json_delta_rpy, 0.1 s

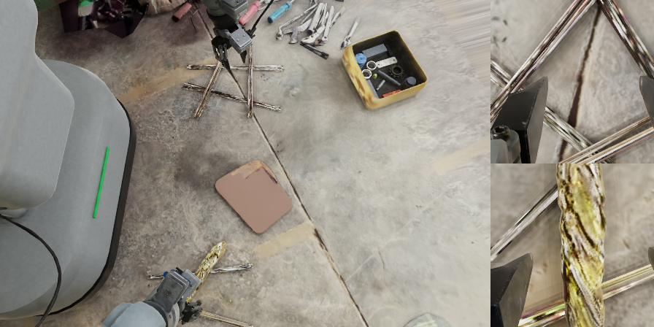R 230 -222 72, 11 18 -98, 86 -51 0, 66. L 303 386 104, 19 -20 -96, -71 -71 1, 51. Camera 366 -182 979, -2 31 -95, 100 7 0

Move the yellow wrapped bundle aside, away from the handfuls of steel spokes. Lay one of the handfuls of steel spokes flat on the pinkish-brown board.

{"left": {"position": {"x": 5.2, "y": 1.9, "z": -5.6}, "rotation": {"roll": 0.5, "pitch": 0.0, "yaw": -4.1}}}
